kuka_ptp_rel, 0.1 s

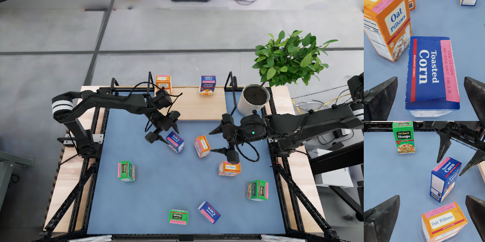R joints 6 64 46 -15 5 4, -27 -107 226, -2 84 -55, 100 1 -2, 65. L joints 21 103 61 -22 42 52, 33 59 110, -51 -56 -65, -75 66 2, 66. Camera -253 14 920, 41 0 -91, 0 -100 0

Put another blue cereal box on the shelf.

R: GRIP(66.4)
L: PTP_REL {A1 0.06, A2 -0.14, A3 0.01, A4 -0.22, A5 0.05, A6 0.04}
L: GRIP(65.8)
